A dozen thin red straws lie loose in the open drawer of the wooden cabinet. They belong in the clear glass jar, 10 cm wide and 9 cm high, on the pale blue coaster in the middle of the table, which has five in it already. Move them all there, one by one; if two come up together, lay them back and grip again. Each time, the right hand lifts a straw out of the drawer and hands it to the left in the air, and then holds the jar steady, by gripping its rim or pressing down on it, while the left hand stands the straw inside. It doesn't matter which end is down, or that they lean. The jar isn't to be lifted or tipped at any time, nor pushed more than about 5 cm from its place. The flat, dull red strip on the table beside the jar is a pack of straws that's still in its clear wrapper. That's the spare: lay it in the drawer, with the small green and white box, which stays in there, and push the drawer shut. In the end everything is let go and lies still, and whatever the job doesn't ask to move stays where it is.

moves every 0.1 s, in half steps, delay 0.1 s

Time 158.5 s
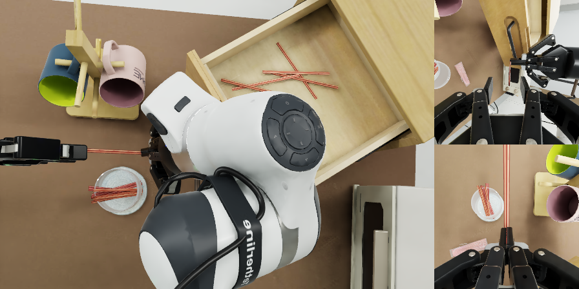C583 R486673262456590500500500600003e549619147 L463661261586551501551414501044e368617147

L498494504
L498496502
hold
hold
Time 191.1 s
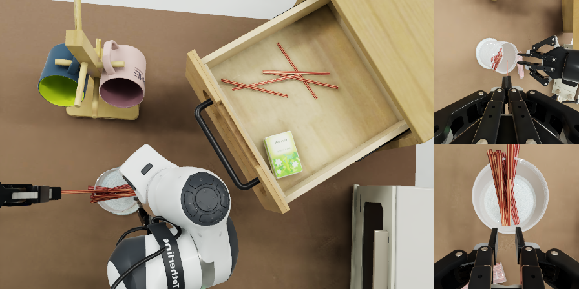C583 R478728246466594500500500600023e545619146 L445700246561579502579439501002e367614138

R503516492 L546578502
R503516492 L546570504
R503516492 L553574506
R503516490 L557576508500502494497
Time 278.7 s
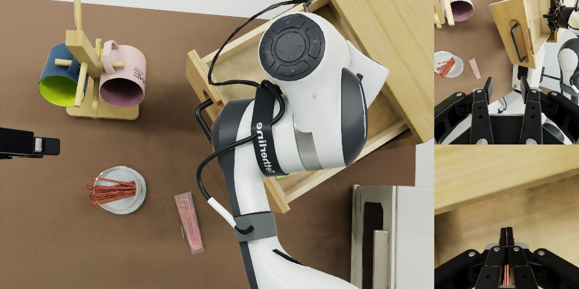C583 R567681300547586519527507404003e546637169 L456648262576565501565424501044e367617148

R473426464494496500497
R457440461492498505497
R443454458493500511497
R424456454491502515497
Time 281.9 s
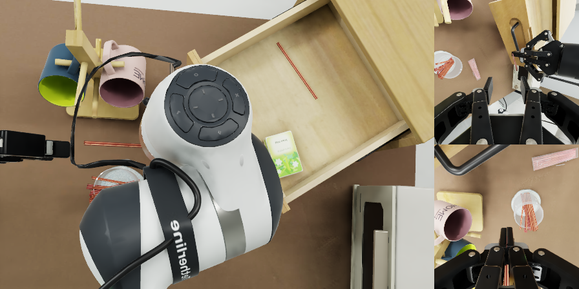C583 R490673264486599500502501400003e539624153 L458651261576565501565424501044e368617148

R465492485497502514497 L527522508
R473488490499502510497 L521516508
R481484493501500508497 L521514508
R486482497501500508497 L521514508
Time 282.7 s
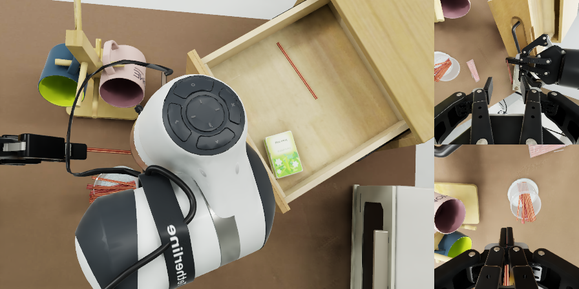C583 R485674262481598499501499400003e540623151 L463656261576565501565424501044e369618149

R496488502 L513508509
R498494502 L511504509
R500498504 L509504509
R502500504 L509504509
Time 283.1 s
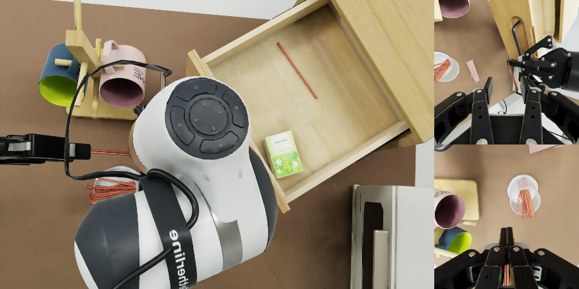C583 R485673261479598499501500400003e540623151 L464656261576565501565424501044e369618149

R502500506 L509504509
R502500504 L509502507
L505500508
L501498508
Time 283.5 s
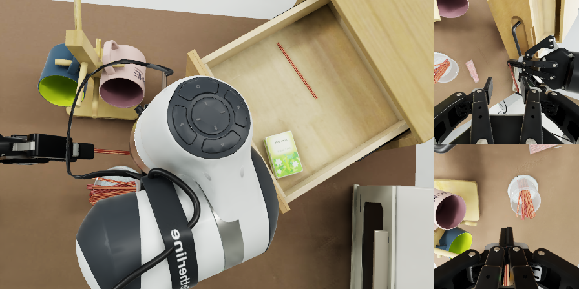C583 R485673262479598500500500400003e540623151 L465657261576565501565424501044e370618149

L498496506
L496496504
L496498500
L498500498
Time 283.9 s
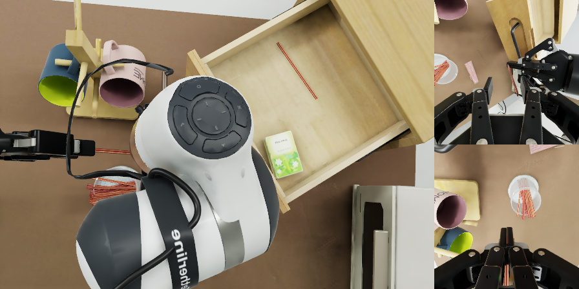C583 R485672262479598500500500400003e540623151 L465657262577564501564423501044e370619150

hold
L500502496
L498502496
hold
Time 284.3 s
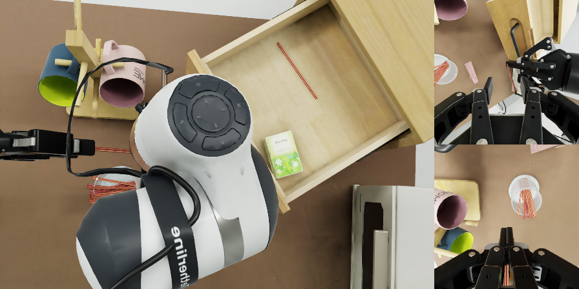C583 R485673262479598500500500400003e540623151 L465656262577564501564423501044e370619150

hold
hold
hold
hold
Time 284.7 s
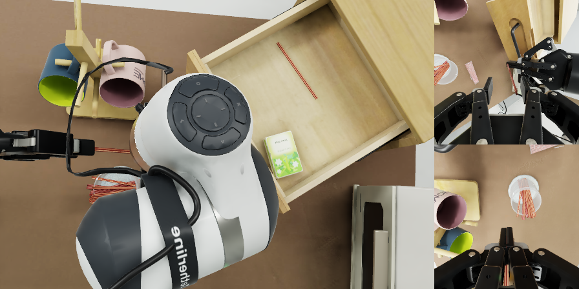C583 R485673262479598499500499400003e540623152 L465657262576565501565424501044e370619150

hold
hold
hold
hold
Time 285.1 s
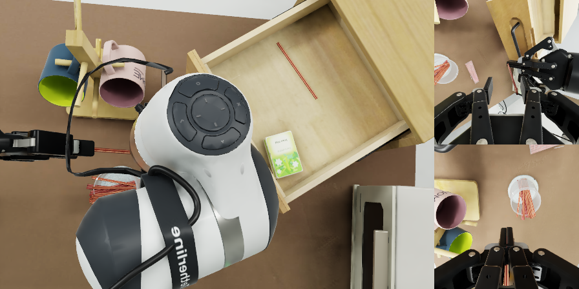C583 R485673262479598499501499400003e540623152 L465657262576565501565424501044e370619151

L504492500500500506477
L510486501499502514477
L510484503499500512460
L514486505498498506471
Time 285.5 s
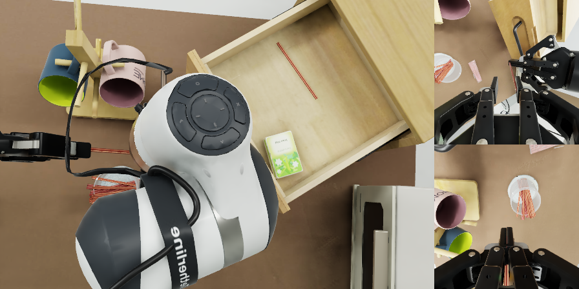C583 R485673262479598499501499400003e540623152 L464656261574568500568426499025e370619151

L512496505496498502478
L510502505496498502491
L508504505
L508504505
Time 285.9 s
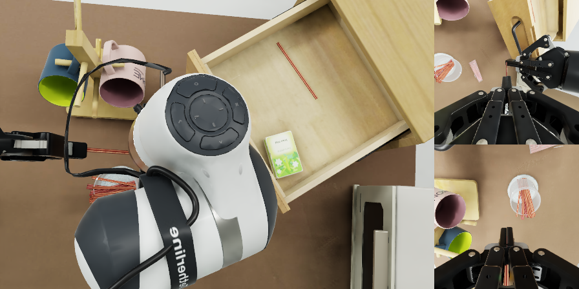C583 R485673262479598499501499400003e539623152 L465654261573569500569427499002e370619152

L506504504
L506502504
L504502502
R496498498
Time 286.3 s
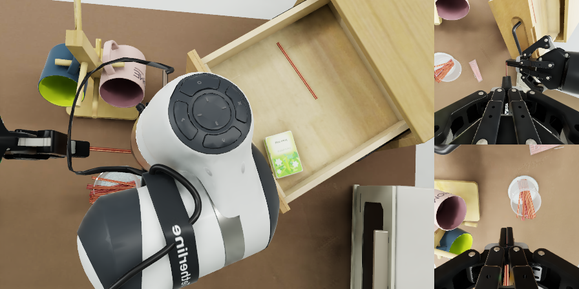C583 R485673262480598499501499400003e540623152 L466655262572569500569428500002e371620153

R496498498
R496498498500500500520
R496498498500500500520
R496498498500500500520
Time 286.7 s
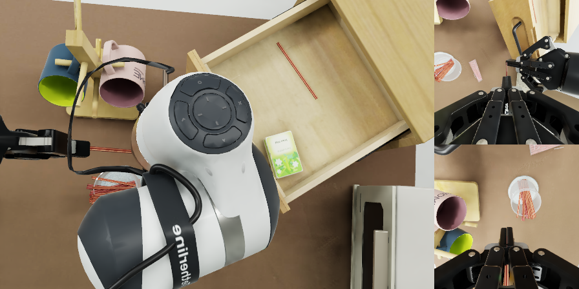C583 R485673262480598499501499400009e540623152 L466655262572570500570428501002e371620153

R498498498500500500508
L498494500
L496492500
L496492500
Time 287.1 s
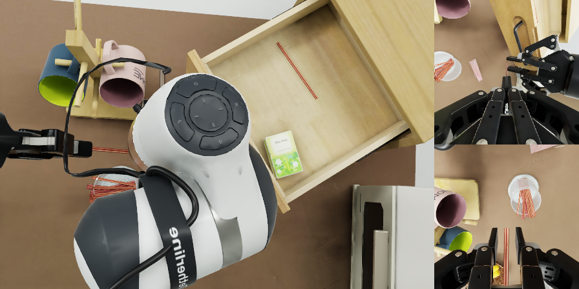C583 R485672262479598499501500400023e539623152 L466656262572570499570428501002e371620153

L498494500
L498496498
hold
hold
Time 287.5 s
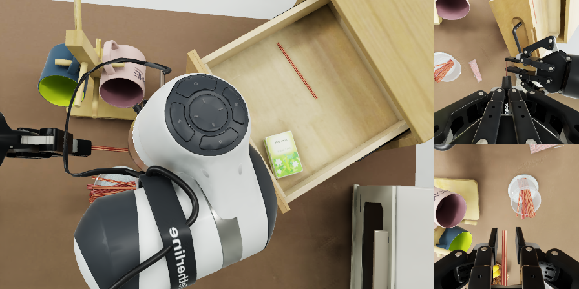C583 R485672262479598499501500400023e539623152 L466655262572569499569428501002e371620153

R500514496 L472510496
R497528492500500502500 L445520494502500504497
R493546487 L429542486
R491560483500500506500 L420560476500500506497
R486564481503500508500 L425568468498502506497
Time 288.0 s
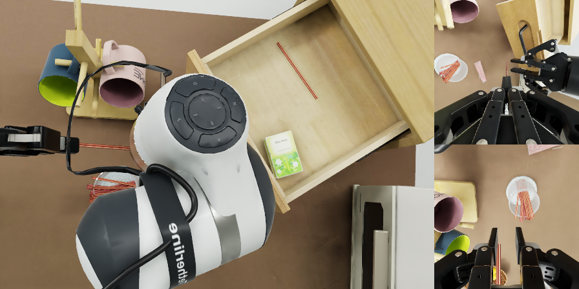C583 R485676261480598498501498400023e540623151 L460658263571571501571429501002e370619152

R488572475505500510500 L441578461500502506497
R488578471505500510500 L454584455500502506497
R489584467505498510500 L464590455
R494562470507498507500 L475566464
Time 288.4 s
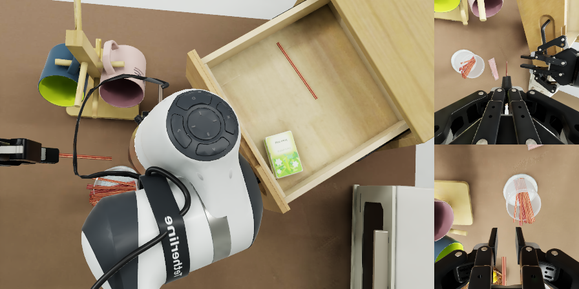C583 R482687259477597497500497400023e540622149 L452669260567574499574433501002e368617147

R494562470507498507500 L479568464502500502497
R493564466507500507500 L479572464502498502497
R489574465507500509500 L479582460502498504497
R494558470507500507500 L485564467
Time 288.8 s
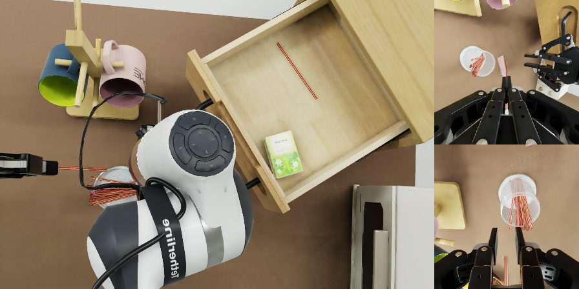C583 R480697256474597497500497400023e540620146 L448680256565576499576435502002e367616144

R493564468507498507500 L489562467504500502497
R491568467507498509500 L491564467504500502497
R489574463507498509500 L491570463
R494556470507500507500 L495552468
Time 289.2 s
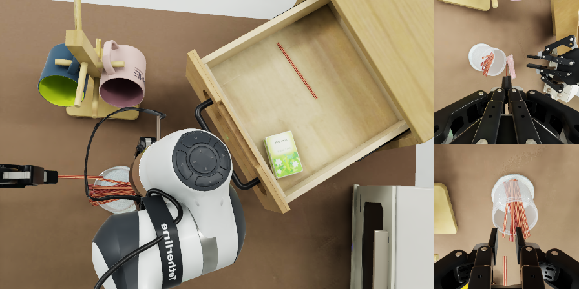C583 R478709251471596496501497400023e540619145 L446692252562578499578438502002e367615142

R496550476506500506500 L498542472504500500497
R499544484506500506500 L498530478
R499542488508500505500 L500526480504500500497
R499538490508500505500 L501524482
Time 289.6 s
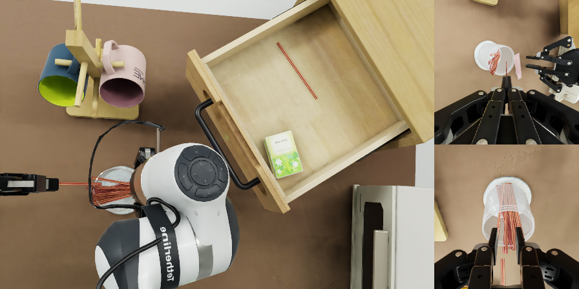C583 R477716248469595496500496400023e540619144 L444697250561579500579439502002e367615141

R499532492506500506500 L503520484
R500528494506498506500 L505512486
R500524498506498506500 L507506487
R500522502508500505500 L507502489
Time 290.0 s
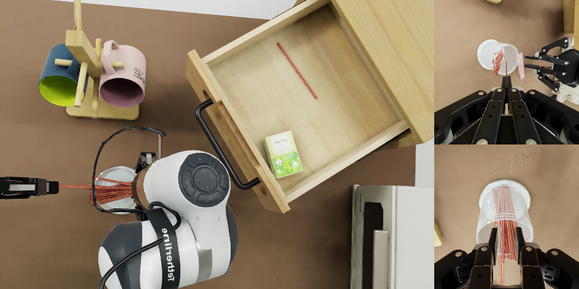C583 R477721247468595496501496400023e540619144 L444700248561579500579439502002e367614140

R500522504506500504500 L507500491
R498524504506500504500 L507500491
R498522504506500504500 L506502494
R498518506506498504500 L502502494
